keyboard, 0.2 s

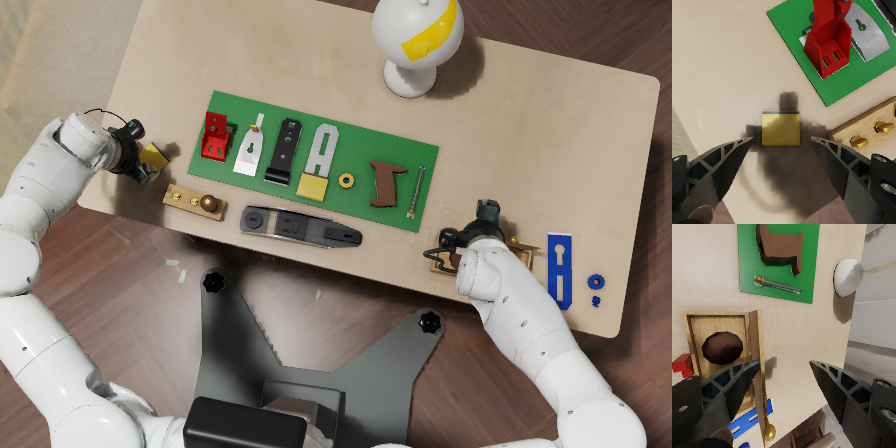R 272 1287 274, 12 83 54, 18 -55 82, 67. L -422 1367 427, 19 96 19, 69 0 -72, 69. Camera 1413, -1 98 21, 100 1 0

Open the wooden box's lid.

R> d1 w5 k1 x1
